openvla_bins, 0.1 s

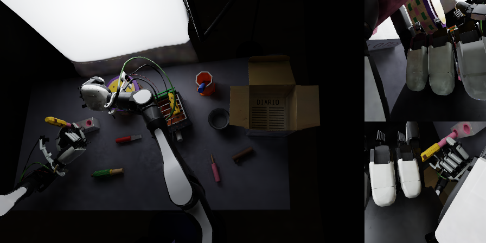R -285 -116 816, -23 3 97, 97 -4 24, 89, tips 35 131 69, 39 14 77, 22 73 5, 37 71 -9, 48 71 -25. L -454 20 905, -3 -63 78, 95 -26 -17, 16, tips 45 -91 68, 44 -48 71, 22 -72 11, 34 -72 -3, 47 -70 -18. Camera 867, -20 -22 -96

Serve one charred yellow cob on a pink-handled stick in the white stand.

128 128 128 128 128 128 255 128 128 128 128 128 128 128 128 128 128 128 128 128 128 128 129 129 129 128 128 128 0 128 128 128 128 128 128 128 128 128 128 128 128 128 128 128
